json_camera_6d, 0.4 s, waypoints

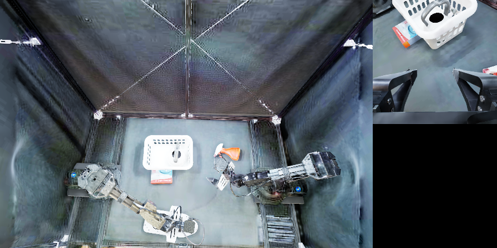R 130 258 1107, -67 1 75, 55 -67 50, 62. L -26 499 1042, 39 44 81, 13 -89 43, 10. Camera 1244, 1 -44 -90
{"right": {"position": [0.130, 0.258, 1.107], "rotation": [-0.501, -0.743, -0.443, 0.552, -0.669, 0.498], "gripper": 0.062}, "left": {"position": [-0.026, 0.499, 1.042], "rotation": [-0.911, 0.069, 0.406, 0.125, -0.893, 0.432], "gripper": 0.010}}

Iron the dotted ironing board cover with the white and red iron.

{"right": {"position": [0.130, 0.258, 1.107], "rotation": [-0.501, -0.743, -0.444, 0.551, -0.669, 0.498], "gripper": 0.062}, "left": {"position": [-0.023, 0.498, 1.036], "rotation": [-0.904, 0.072, 0.422, 0.132, -0.891, 0.435], "gripper": 0.000}}
